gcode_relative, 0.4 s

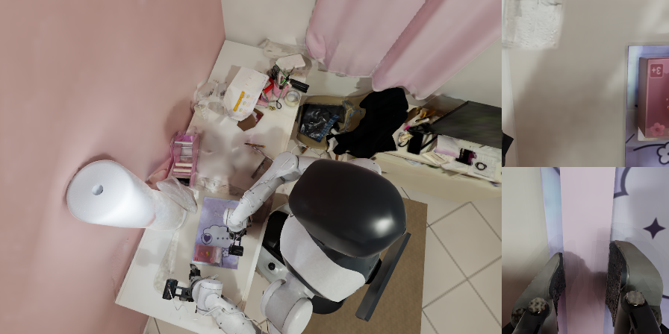R 262 182 18, -15 27 -95, 87 49 0, 30. L 309 458 150, 47 27 -84, 47 -88 -2, 119. Camera 202 148 1249, 17 -24 -96, -80 -60 0

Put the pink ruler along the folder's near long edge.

T1 G91 G1 X-0.4 Y0.2 Z0.3 A0.0 B0.0 C0.0 S44.7
T2 G91 G1 X0.0 Y0.0 Z0.0 A0.0 B0.0 C0.0 S119.2
